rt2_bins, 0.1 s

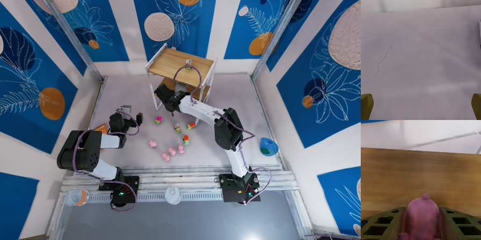R 443 -37 197, 81 -37 -46, -40 -92 4, 29. L 384 283 87, 92 -10 -38, -12 -99 -2, 93. Camera -110 -12 850, 50 0 -87, -2 -100 -1

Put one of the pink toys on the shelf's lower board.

0 127 127 126 126 128 127 233 128 128 128 128 128 128 0
